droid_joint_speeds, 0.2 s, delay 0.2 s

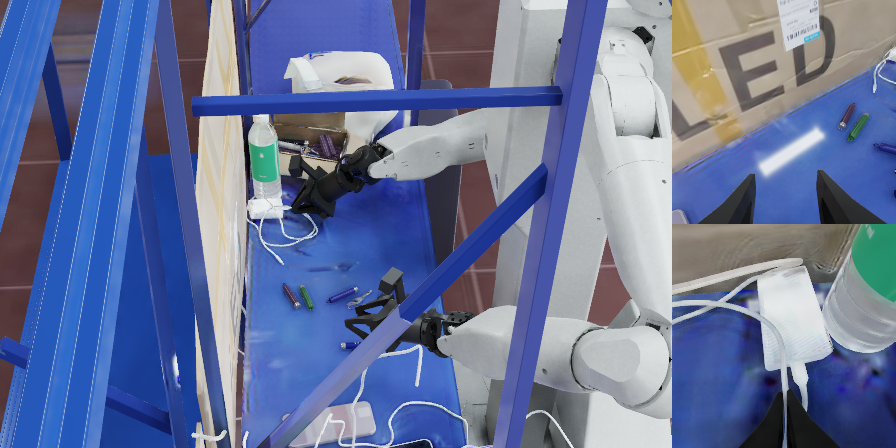R joints 14 -17 16 108 -33 -37 -38, 500 -213 22, 73 -16 -67, -17 -98 5, 2. L joints 5 79 -61 -124 42 -16 -24, 400 225 146, 82 -50 -29, -55 -82 -14, 37. Camera 503 1522 1564, -4 -74 -68, -100 5 0

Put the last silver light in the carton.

[-0.01, 0.00, -0.01, 0.01, 0.00, 0.00, 0.00, 1.00, 0.00, 0.00, 0.00, 0.00, 0.00, 0.00, 0.00, 0.58]
